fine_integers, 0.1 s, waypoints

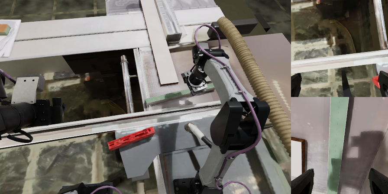R 425 -256 79, 7 -3 -100, -95 -30 -6, 65. L 271 277 278, 49 1 -87, 1 -100 0, 90. Camera 94 5 708, 42 -6 -90, -7 -100 3
42476,-25586,7917,-25143,18535,-1183,6539,27127,27681,27815,-30348,-87,-7865,8960

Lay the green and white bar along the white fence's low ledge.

42057,-25174,6862,-24763,19466,-96,6438,27127,27680,27816,-30348,-87,-7865,8960
